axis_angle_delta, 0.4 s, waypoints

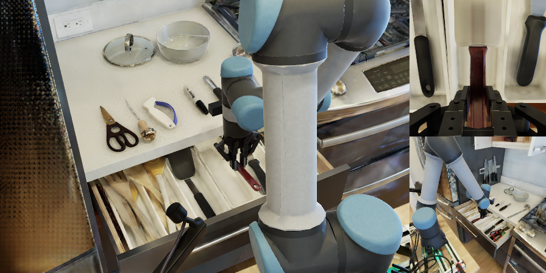R 443 9 -17, -12 0 -99, -3 -100 0, 18. Camera -374 508 982, 65 -32 -69, -44 -90 0

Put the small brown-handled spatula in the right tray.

position: 2.7 -0.1 -1.8; rotation: 0.21 -0.98 0.04 0.5; gripper: 0.0
